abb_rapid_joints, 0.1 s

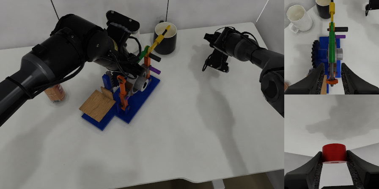R joints 4 134 -98 -54 30 -101, 582 -336 55, 60 -34 -72, 52 85 3, 42. L joints -38 104 -95 2 54 1, 384 24 228, 40 -30 -87, -62 -79 -1, 29. Camera 24 15 687, 50 -4 -86, -8 -100 0
T_ROB_R: MoveAbsJ [4.1,133.6,-97.8,-53.6,29.5,-101.2], vmax, fine, tool0;
T_ROB_R: g_MoveTo 41.7;
T_ROB_L: MoveAbsJ [-37.8,104.2,-95.1,2.4,54.2,0.6], vmax, fine, tool0;
T_ROB_L: g_MoveTo 29.1;

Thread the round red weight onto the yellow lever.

T_ROB_R: MoveAbsJ [3.4,129.6,-92.5,-40.3,29.6,-102.5], vmax, fine, tool0;
T_ROB_R: g_MoveTo 0.0;
